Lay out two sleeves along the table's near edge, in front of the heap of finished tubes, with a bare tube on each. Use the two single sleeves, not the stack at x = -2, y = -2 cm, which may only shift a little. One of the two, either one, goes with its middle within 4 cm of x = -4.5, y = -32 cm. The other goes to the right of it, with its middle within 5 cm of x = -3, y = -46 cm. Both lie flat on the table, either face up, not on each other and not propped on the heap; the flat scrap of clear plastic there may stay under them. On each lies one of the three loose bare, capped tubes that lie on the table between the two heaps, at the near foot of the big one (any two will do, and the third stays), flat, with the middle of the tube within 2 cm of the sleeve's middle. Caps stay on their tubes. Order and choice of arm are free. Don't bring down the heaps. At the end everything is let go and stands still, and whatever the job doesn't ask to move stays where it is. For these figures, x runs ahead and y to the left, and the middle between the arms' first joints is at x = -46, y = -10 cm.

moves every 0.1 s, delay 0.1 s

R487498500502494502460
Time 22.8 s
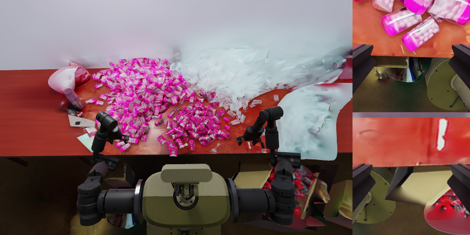C558 R615795376501600497600499498079e638757336 L403794382500600501600500503079e386759338

R474495504506488504460
R457493504508480507460
R446491504510475509476e499498502
R439490504511472510500e501496502
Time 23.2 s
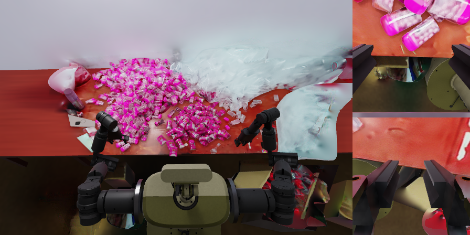C558 R598794375491600504596507526023e635759337 L403794382500600501600500503079e386759338

R437490504512470510500
R433492503512471511500
R432494501511472510500
R432497500511473510500e485505501
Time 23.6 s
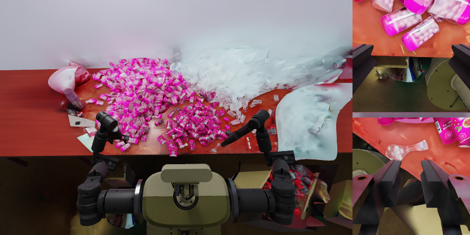C558 R571791376473596512574513566023e631760337 L403794382500600501600500503079e386759338

R432499499510474510500e485505500
R432502497509476509500
R432505495509478508500
R433510493508480508500
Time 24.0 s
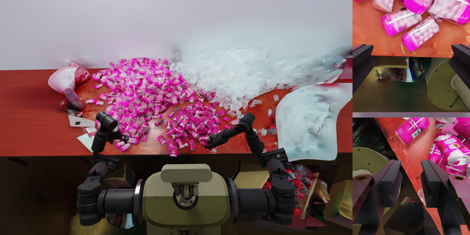C558 R543792374456589511542509590023e622763337 L403794382500600501600500503079e386759338

R434513493507482507500
R439515492506485506500
R442515492506487506500
R453513493505490505500
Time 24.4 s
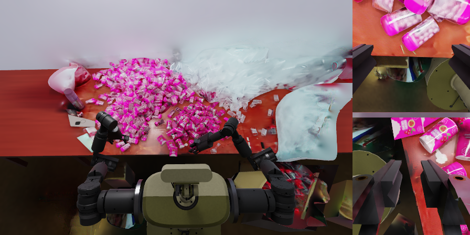C558 R517799370446584506517504598023e612767334 L403794382500600501600500503079e386759338

R463510495503492504500
R473506498503494503500e490499501
R479503499503496502500e492499501
R489501501
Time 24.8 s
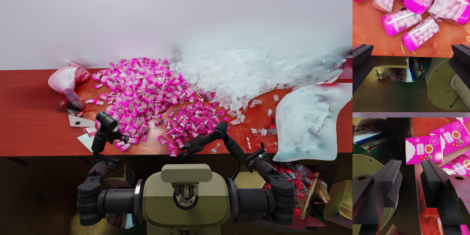C558 R505804367443582503507501600023e606768333 L403794382500600501600500503079e386759338

R496498503
R499498503
R499498503
R499498503
R499498503
R499498502
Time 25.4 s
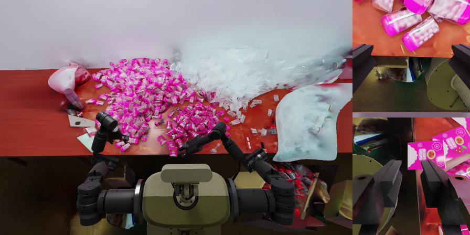C558 R504803367442582503506501600023e604768333 L403794382500600501600500503079e386759338

R499499501
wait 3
R489505500500499500500
R477510499
R475512498500498500500
R479514499
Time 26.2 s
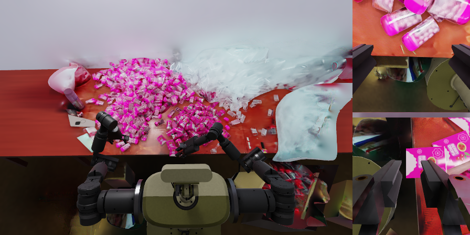C558 R498806368442582503506500600023e601768332 L403794382500600501600500503079e386759338

R487513500499499500500
R493512499
R497510499
R499509500
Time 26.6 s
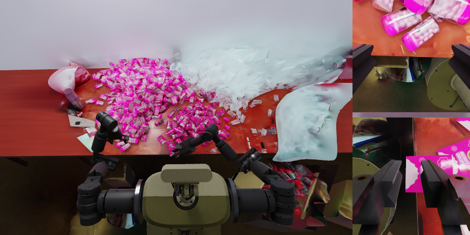C558 R493812368442582502504501600023e597769331 L403794382500600501600500503079e386759338

R500505500
hold
hold
hold
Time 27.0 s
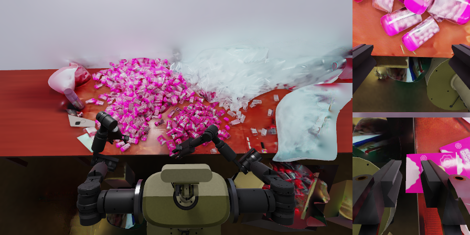C558 R493813368442582501504501600023e597769331 L403794382500600501600500503079e386759338

R500500500500500500477
R500500500500500500477
R500500500500500500487
R500500500500500500493
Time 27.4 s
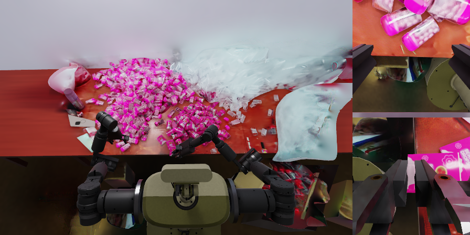C558 R493813368442582501504501600008e597769331 L403794382500600501600500503079e386759338

R500500500500500500493
R500500500500500500493
R500491503
R500483505
R501472510
R502465514
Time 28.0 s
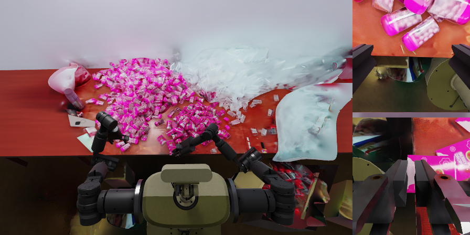C558 R493807369443582501504501600008e596766334 L403794382500600501600500503079e386759338

R503459520
R505457523
R505462521
R504469517
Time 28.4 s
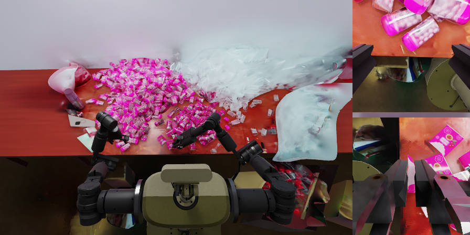C558 R495790378442581502505501600008e594758342 L403794382500600501600500503079e386759338

R502484509
R500496503
hold
hold
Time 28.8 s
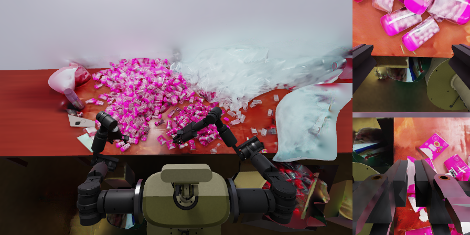C558 R496786381442581502505500600007e593753345 L403794382500600501600500503079e386759338

hold
hold
hold
hold
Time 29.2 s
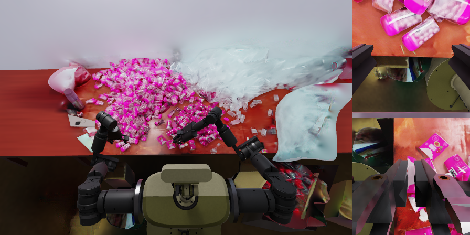C558 R496786381442581502504500600007e593753345 L403794382500600501600500503079e386759338

hold
hold
hold
hold
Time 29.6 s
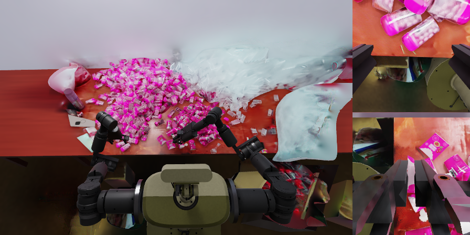C558 R496786381442581502504500600007e593753345 L403794382500600501600500503079e386759338

hold
hold
hold
hold
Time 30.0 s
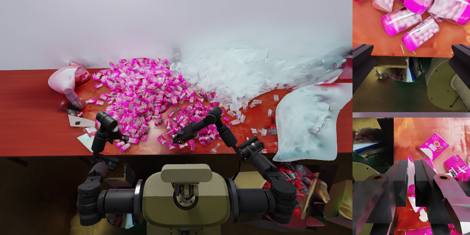C558 R496786381442581502504500600007e593753345 L403794382500600501600500503079e386759338

hold
hold
hold
hold
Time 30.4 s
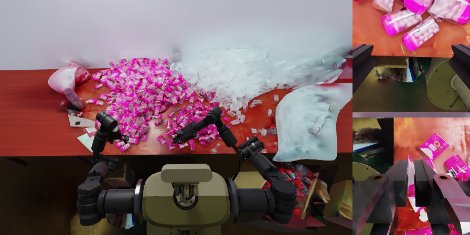C558 R496786381442581502504500600007e593753345 L403794382500600501600500503079e386759338

hold
hold
hold
hold
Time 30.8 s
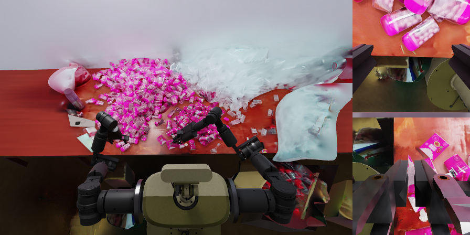C558 R496786381442581502504500600007e593753345 L403794382500600501600500503079e386759338

hold
hold
hold
hold
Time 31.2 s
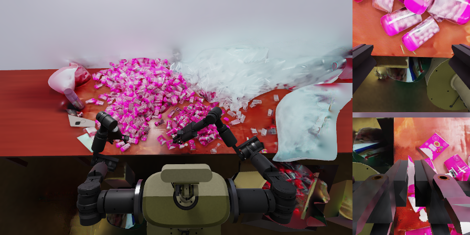C558 R496786381442581502504500600007e593753345 L403794382500600501600500503079e386759338

hold
hold
hold
hold
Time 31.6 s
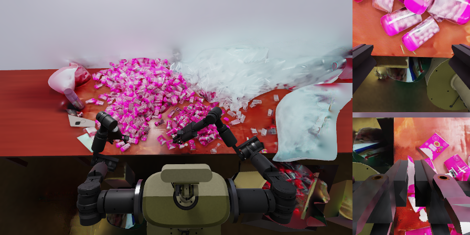C558 R496786381442581502504500600007e593754345 L403794382500600501600500503079e386759338

hold
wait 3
R514498500 L500500500500500500460
R527495502 L500500500500500500460
R543494504 L500500500500500500460
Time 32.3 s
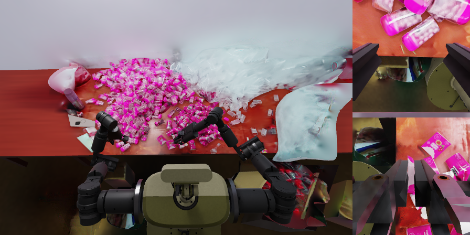C558 R501785381442581502504501600007e598754345 L403794382500600501600500503051e385759338

R553492504 L500500500500500500475e488495499
R559492506500499500494 L500500500500500500494e485494499
R561492506
R562494507
